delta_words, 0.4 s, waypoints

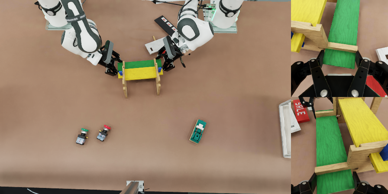R -139 1000 534, 70 71 -6, -10 1 -100, 70. L 65 998 553, -69 71 -18, -25 0 97, 69. Camera 1033, 0 94 34, 100 0 0

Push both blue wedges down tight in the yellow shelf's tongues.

R right 1 near 1 tipaway 0 open 19 L near 1 tipaway 0 open 20
